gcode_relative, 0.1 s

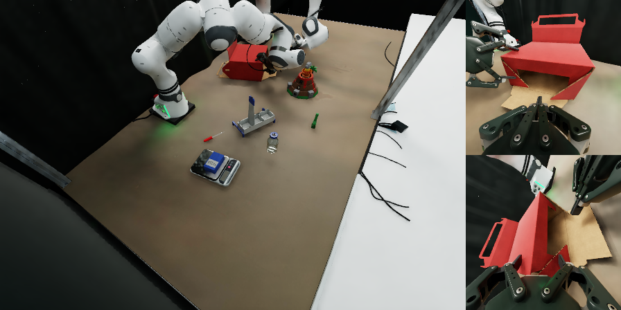R 247 27 93, -82 33 -48, 56 23 -80, 86. L 294 158 53, -71 -49 -50, -57 82 0, 0. Camera 811 -1087 771, -37 48 -80, 84 54 -6

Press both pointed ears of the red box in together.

T1 G91 G1 X0.8 Y-0.4 Z0.6 A0.2 B-0.7 C-0.7 S85.6
T2 G91 G1 X-0.4 Y-0.9 Z0.7 A0.0 B0.0 C0.0 S0.2
